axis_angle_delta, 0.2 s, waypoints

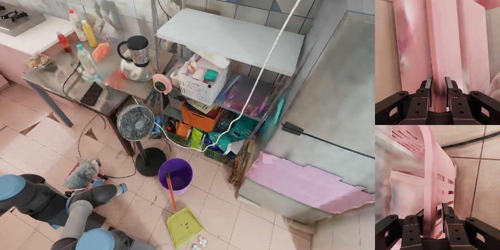R 259 381 112, 9 50 -86, 13 -86 -49, 10. L 97 527 116, 74 11 -67, 68 -7 73, 15. Camera 113 -573 1789, 52 25 -81, 43 -90 0

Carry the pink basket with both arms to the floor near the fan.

right position: -0.5 -0.3 -0.9; rotation: 0.81 0.59 -0.01 0.4; gripper: 0.0
left position: -0.3 -0.4 -0.5; rotation: -0.86 0.02 -0.51 0.5; gripper: 0.0
